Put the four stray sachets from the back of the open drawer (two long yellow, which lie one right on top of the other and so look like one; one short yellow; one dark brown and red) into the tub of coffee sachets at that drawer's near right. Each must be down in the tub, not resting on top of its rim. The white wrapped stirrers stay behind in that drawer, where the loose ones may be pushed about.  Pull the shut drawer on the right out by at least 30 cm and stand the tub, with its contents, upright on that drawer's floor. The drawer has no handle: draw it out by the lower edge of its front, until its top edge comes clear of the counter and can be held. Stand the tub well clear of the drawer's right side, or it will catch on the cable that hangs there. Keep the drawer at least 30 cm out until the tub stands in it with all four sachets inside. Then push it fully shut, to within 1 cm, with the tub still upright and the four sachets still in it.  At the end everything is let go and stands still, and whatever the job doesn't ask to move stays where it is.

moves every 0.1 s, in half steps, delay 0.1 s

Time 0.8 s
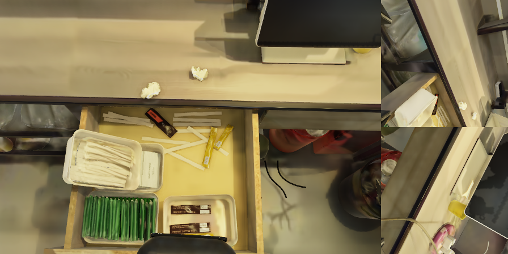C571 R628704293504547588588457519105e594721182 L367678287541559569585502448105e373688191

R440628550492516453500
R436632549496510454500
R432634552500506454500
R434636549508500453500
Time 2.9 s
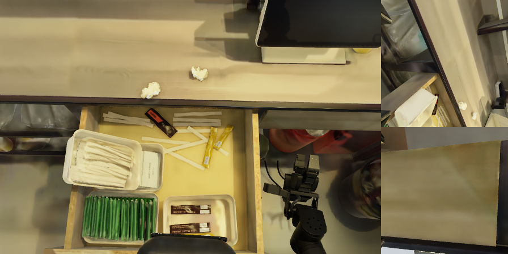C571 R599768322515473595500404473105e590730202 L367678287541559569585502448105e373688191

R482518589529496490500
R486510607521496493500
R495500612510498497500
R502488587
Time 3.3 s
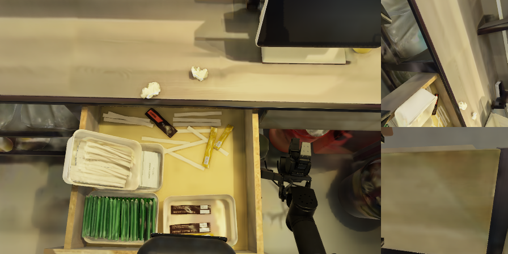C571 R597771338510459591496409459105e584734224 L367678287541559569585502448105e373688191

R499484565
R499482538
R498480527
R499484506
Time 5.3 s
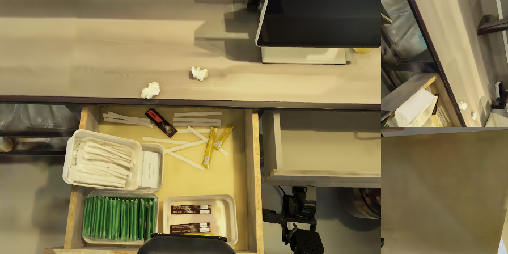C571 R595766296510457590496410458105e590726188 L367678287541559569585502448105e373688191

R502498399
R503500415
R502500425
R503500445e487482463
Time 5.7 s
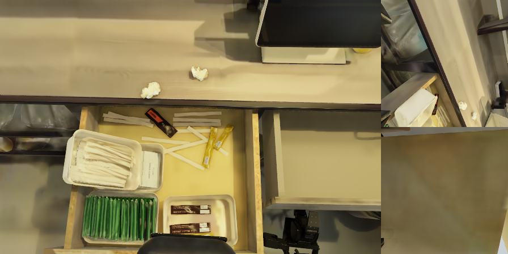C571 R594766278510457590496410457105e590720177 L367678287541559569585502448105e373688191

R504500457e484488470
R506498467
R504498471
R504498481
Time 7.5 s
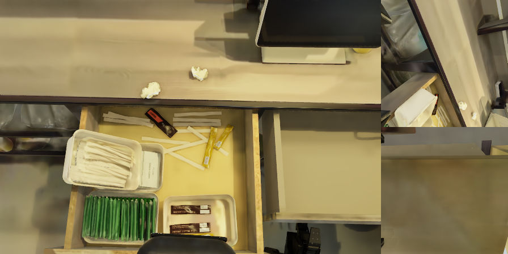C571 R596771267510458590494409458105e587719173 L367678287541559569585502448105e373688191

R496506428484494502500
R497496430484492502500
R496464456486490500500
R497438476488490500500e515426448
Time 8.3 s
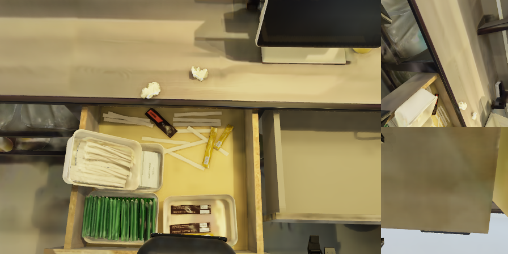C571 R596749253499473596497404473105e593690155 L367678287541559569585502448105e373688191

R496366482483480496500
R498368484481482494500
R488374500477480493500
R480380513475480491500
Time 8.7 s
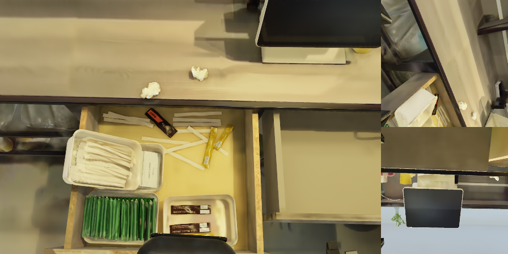C571 R596722251486483598496402482105e597658153 L367678287541559569585502448105e373688191

R452416551474478489487
R434452582472478488487
R419478602475478491480
R412496611477480491487
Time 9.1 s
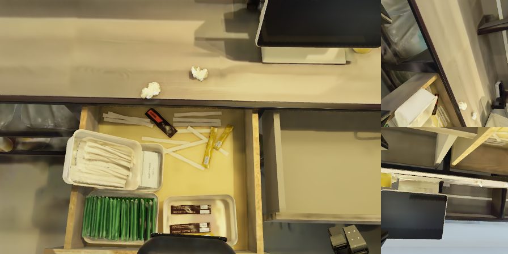C571 R588707263473503596490400501092e597638158 L367678287541559569585502448105e373688191

R408502613479480491482e570548539
R406500612479478491488e582566554
R401502606478476487484
R395506601476472483490
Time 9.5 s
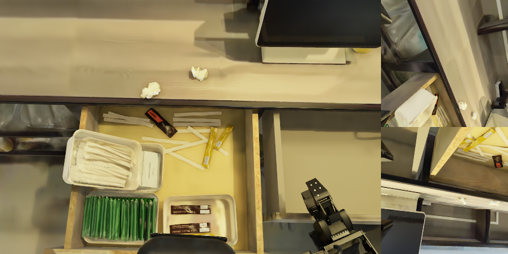C571 R572710285463524590482403518072e610646169 L367678287541559569585502448105e373688191

R383512590469468480486
R380516583467464476491
R378520567466460472490
R381524558463460469494
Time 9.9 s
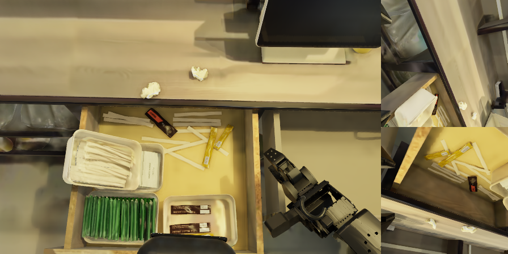C571 R550715302451553570461415537057e626659199 L367678287541559569585502448105e373688191

R386530550465462466493
R389532545467464466495
R404546533468466460495
R415556526473468453500
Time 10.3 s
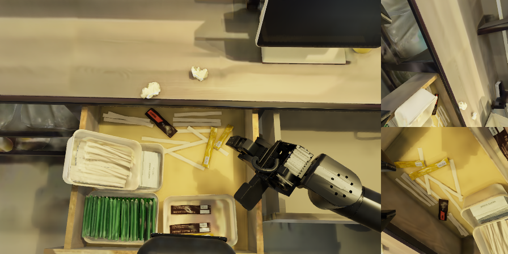C571 R529723310455580539432441543049e624670240 L367678287541559569585502448105e373688191

R433570513481472446500e402506653
R448580501484474442500e393496632
R467580496488476443500
R475576495493480448500
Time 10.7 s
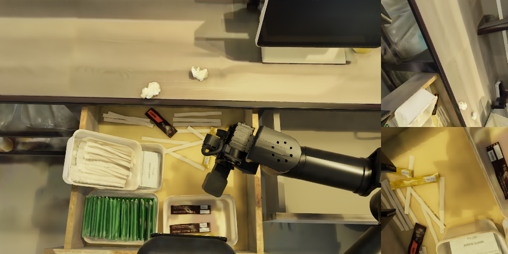C571 R516737312483596521409476534047e606673269 L367678287541559569585502448105e373688191

R485556494497486462500
R491538493497490474500
R502518500498496486500
R504508501
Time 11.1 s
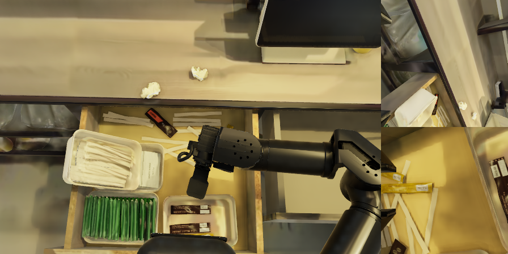C571 R513746311503598517403498526047e592674279 L367678287541559569585502448105e373688191

R506502501
R506502499
R506504499
R506504499
hold
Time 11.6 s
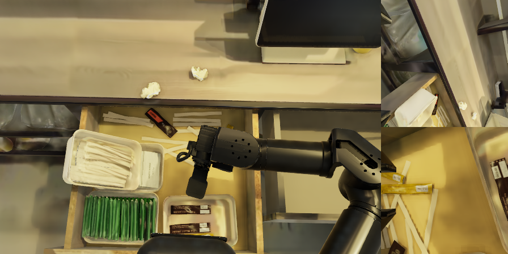C571 R513747311504598517403499526047e591674280 L367678287541559569585502448105e373688191

hold
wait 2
R500512502
R503524506
R505554509
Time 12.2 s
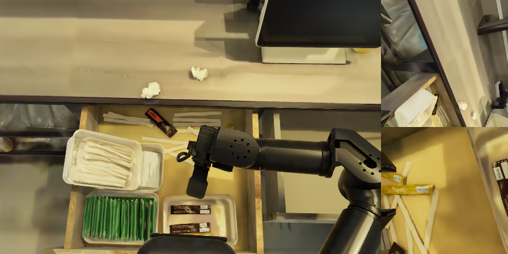C571 R513748312505598518403500525047e591675280 L367678287541559569585502448105e373688191

R508576513
R510590511
R512592511
R509576507
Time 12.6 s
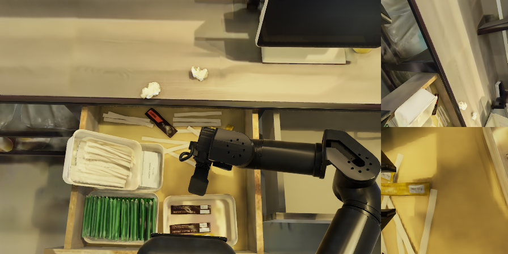C571 R515762315504598518403499525047e589680280 L367678287541559569585502448105e373688191

R506558503
R502540502
R502534502
R500520500
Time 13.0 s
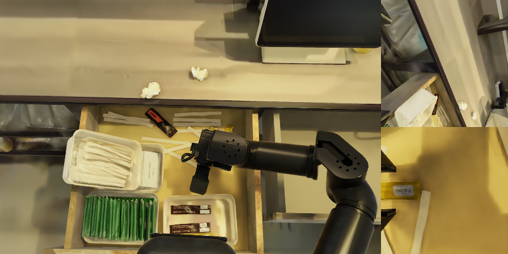C571 R516772317505598518403500525047e587684280 L367678287541559569585502448105e373688191

R499508496
R499502496
hold
hold
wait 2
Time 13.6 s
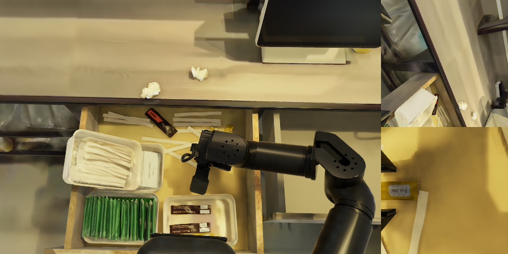C571 R516774317505598517403500525047e586685280 L367678287541559569585502448105e373688191

hold
hold
hold
R500500500500500500460
R500500500500500500460
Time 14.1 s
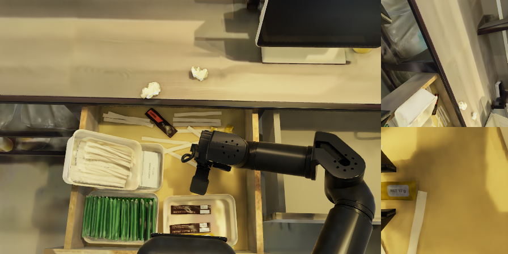C571 R515774317504598517403500525041e586685280 L367678287541559569585502448105e373688191

R504502499500500500464
R504502499500500500481
R504502499500500500481
R504502499500500498481
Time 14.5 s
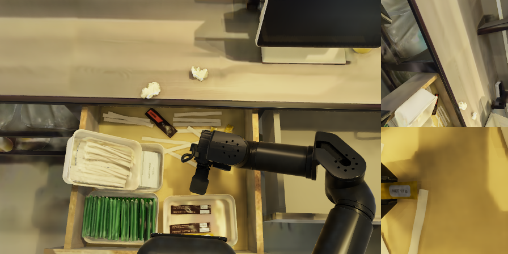C571 R515773317504598518403499525019e587685280 L367678287541559569585502448105e373688191

R502492498
R501482496
R497452494
R496426497
R491400491503494504490
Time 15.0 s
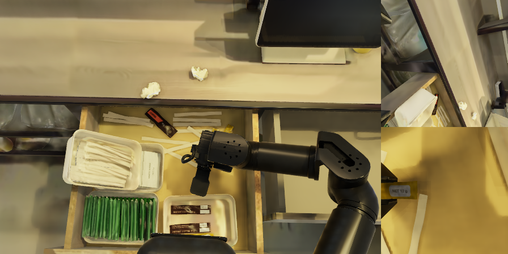C571 R516768315506598516403502525019e588682280 L367678287541559569585502448105e373688191

R489388481500486502490
R489412461500466502490
R489442445500448502490
R495470432498440498490
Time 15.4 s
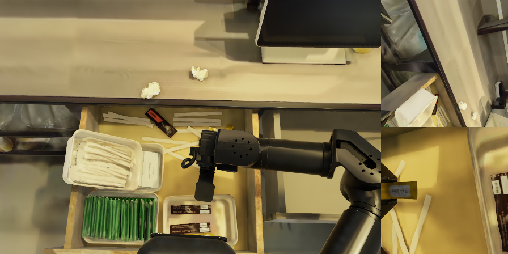C571 R515752308502599516400501509019e592674279 L367678287541559569585502448105e373688191

R495482432498438498490
R495488430498438498490
R497490430498438498490e495468505
R497490430498438498490e489468508
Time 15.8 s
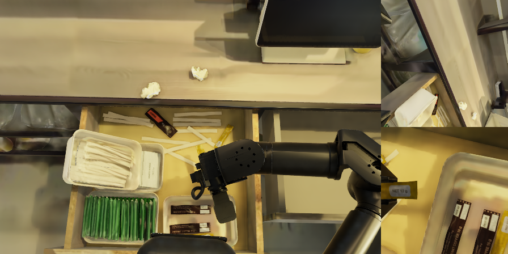C571 R514749293497599513406502465019e594670279 L367678287541559569585502448105e373688191

R497490430499438496490
R494494428498438498490
R492496426496436499490
R494496428498436498490
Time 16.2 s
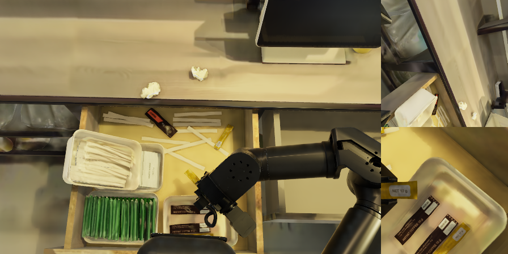C571 R514748278494599508431501428019e591666280 L367678287541559569585502448105e373688191

R492496428498436498490
R493494434498444498490
R492494441498448498490
R492496459498464500490
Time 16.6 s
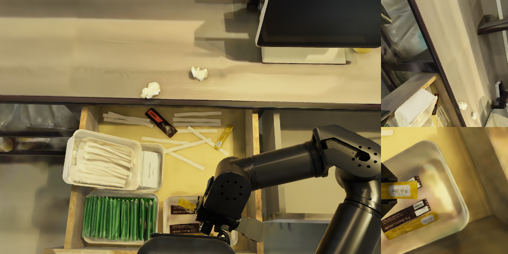C571 R513748264493600503466500406019e585665284 L367678287541559569585502448105e373688191

R493496475500476500490
R496496488500488500490
R495496495
R496498501
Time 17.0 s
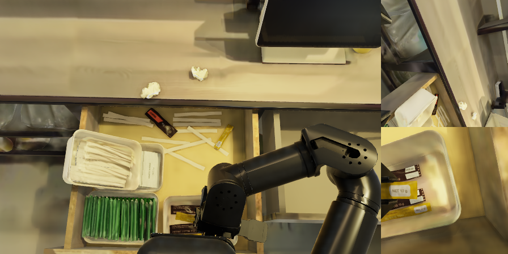C571 R513748260493600501479500402019e581665285 L367678287541559569585502448105e373688191

R496498501
R496498501
R496498501
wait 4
R500510500
R500520500
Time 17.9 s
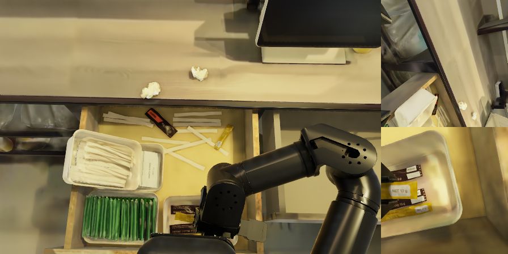C571 R512748260493600501480500402019e581666285 L367678287541559569585502448105e373688191

R501546496
R501568496
R503578492
R503578490
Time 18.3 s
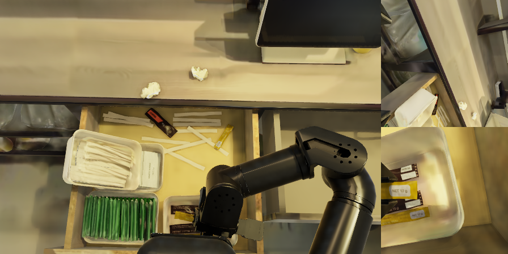C571 R512757261492600503480501402019e580672285 L367678287541559569585502448105e373688191

R503558490
R503538492
R501518496498502500521
R503508496500502500521
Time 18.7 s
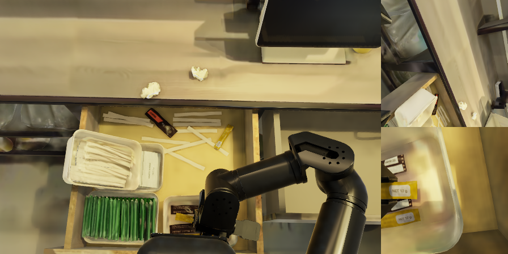C571 R512767260493600502480500402020e579679284 L367678287541559569585502448105e373688191

R504502497500500500518
R504502497500500500505
R504502497
hold
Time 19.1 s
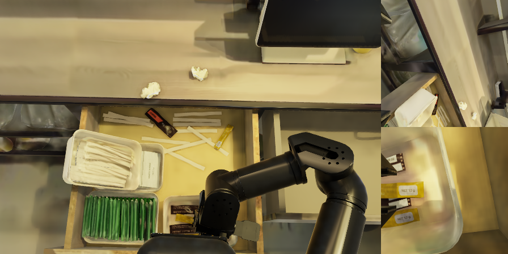C571 R512768260492600502480500402039e579680284 L367678287541559569585502448105e373688191

hold
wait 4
R500484500
R500470500
R497434506500502500500
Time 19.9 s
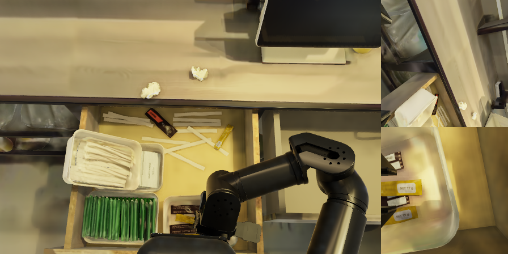C571 R513766259493600501480500402039e580679284 L367678287541559569585502448105e373688191

R497406510502504500500
R499416538510522503500
R502440558513542504500
R507468568513556506500
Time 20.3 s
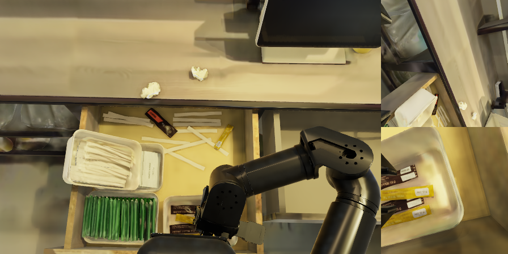C571 R513752262493600504468501405039e583669284 L367678287541559569585502448105e373688191

R508484572515560506500
R509494567513562504505
R511498565511562505505
R511498565511562505500
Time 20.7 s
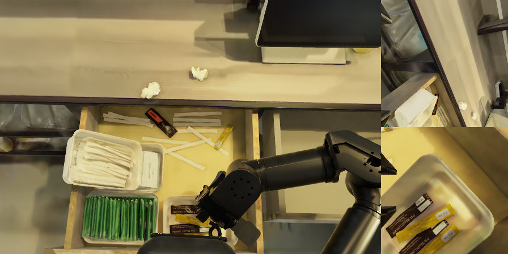C571 R514748277494598517431508428041e592668280 L367678287541559569585502448105e373688191

R511498565513562504500
R509498565513562504500
R509498565511560505500e505510495
R507498566511560507500e498510500
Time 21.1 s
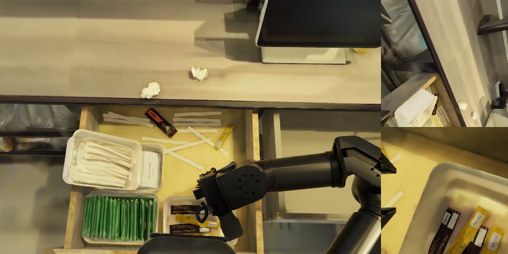C571 R516748290501596527407511466043e596671277 L367678287541559569585502448105e373688191

R509500567513562504500
R509502565513562504500
R505500564513560506500
R505500564513560506500
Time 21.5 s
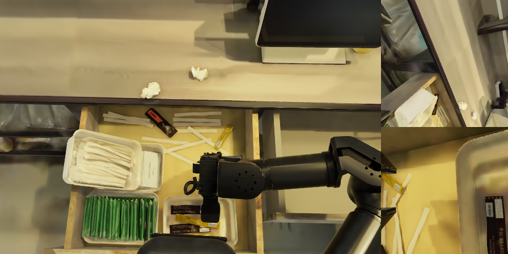C571 R519748304512593534401509511043e594674278 L367678287541559569585502448105e373688191

R503500564511560505500e459504524
R502502558511556505500e455496526
R504498558512550502500
R503498540508534503500
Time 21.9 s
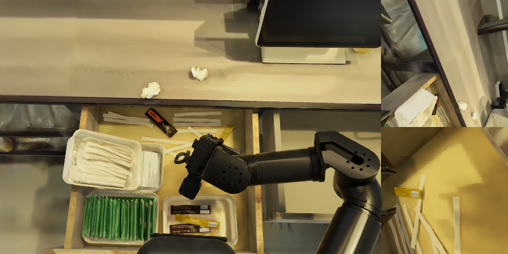C571 R521748317523591534414503552043e588677281 L367678287541559569585502448105e373688191

R499500524504520501500
R498500512502510502500e483484510
R495498507e489480508
R499494504
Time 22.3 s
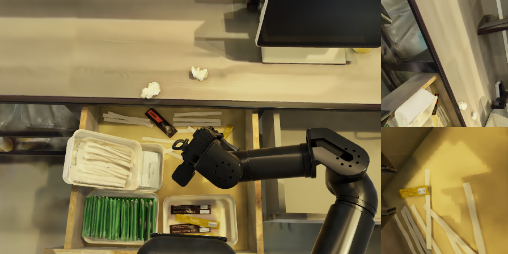C571 R521748321527591533423500563043e584677283 L367678287541559569585502448105e373688191

R496496501
R496498501
R496498501
hold
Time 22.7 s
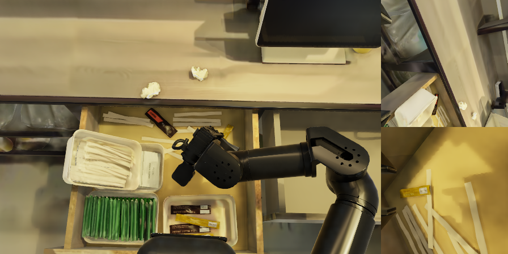C571 R521748321527591533422500563043e584675283 L367678287541559569585502448105e373688191

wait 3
R503512506
R507522509502500498500
R519550518503500494500
R524572527505498493500e484516504
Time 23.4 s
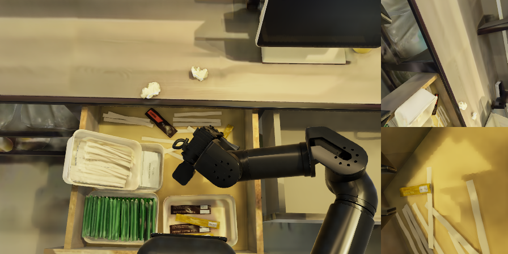C571 R522750323527590535422499563043e583676283 L367678287541559569585502448105e373688191

R530586528507500493500e482522502
R532584530507502491500
R527568523503500494500
R522554517
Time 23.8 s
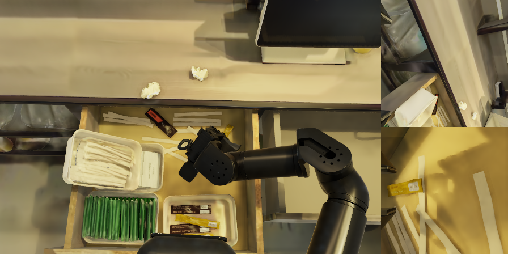C571 R526765329530587539421499562043e580680284 L367678287541559569585502448105e373688191

R516538512
R513530508
R506516503
R504508501
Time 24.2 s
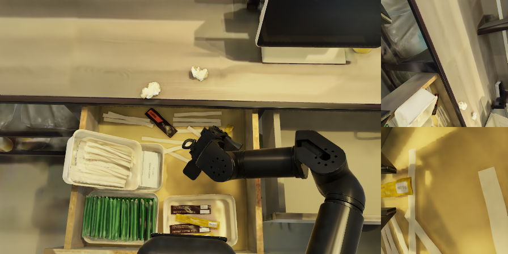C571 R529772332531586540421500562043e580684283 L367678287541559569585502448105e373688191

hold
hold
hold
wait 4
R500500498500500500460
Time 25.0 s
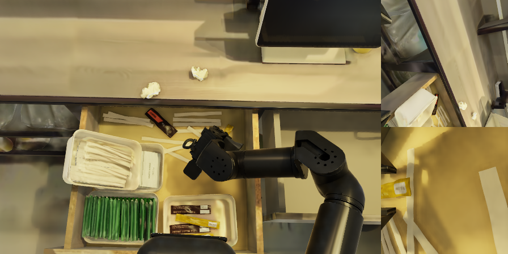C571 R529773332531586539421500562043e580684283 L367678287541559569585502448105e373688191

R500500498500500500460
R502502498500502498468
R503504496498502498482
R503504496498500500482
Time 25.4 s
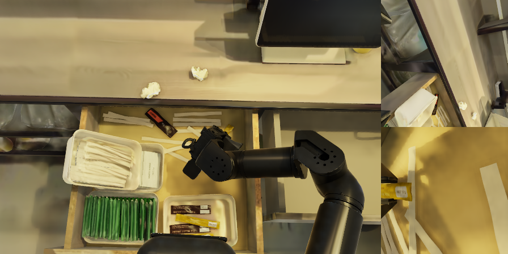C571 R529772332531586540422500562019e579684283 L367678287541559569585502448105e373688191

R503504496498500500482
R501494494
R499484490
R490458485
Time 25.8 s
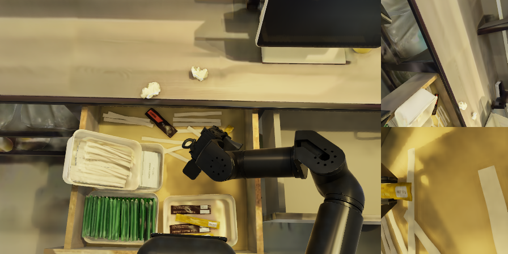C571 R529772331531587539422500562019e580683283 L367678287541559569585502448105e373688191

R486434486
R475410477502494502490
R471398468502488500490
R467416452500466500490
